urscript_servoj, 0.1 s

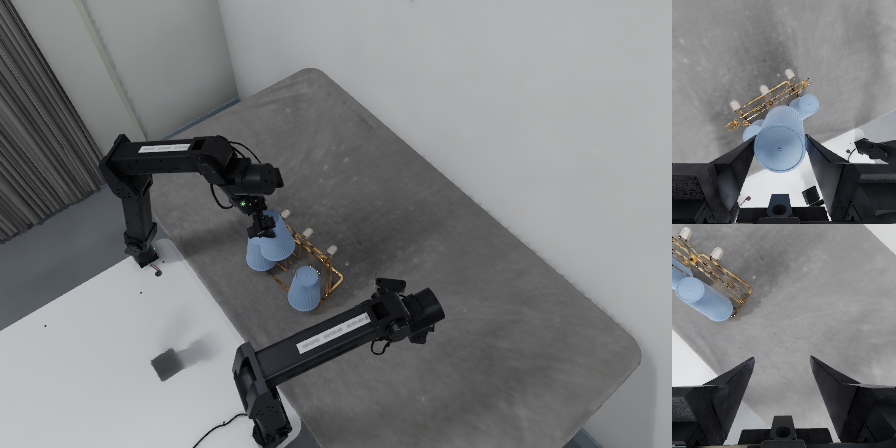R joints -14 88 92 -81 -19 -57, 314 -322 225, 26 27 -93, 71 -71 -1, 73. L joints -53 104 123 -89 -7 -30, 250 15 275, 26 -20 -94, -37 -92 9, 63. Camera -14 -563 1224, 34 42 -84, 78 -63 0
servoj([-0.2435, 1.5303, 1.6138, -1.4128, -0.3397, -0.9918]) # right
rq_move(67) # right
servoj([-0.9173, 1.8114, 2.1483, -1.5600, -0.1206, -0.5307]) # left
rq_move(92) # left

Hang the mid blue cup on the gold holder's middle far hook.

rq_move(64) # right
servoj([-0.8469, 1.8632, 2.2625, -1.5571, -0.1747, -0.6830]) # left
rq_move(133) # left
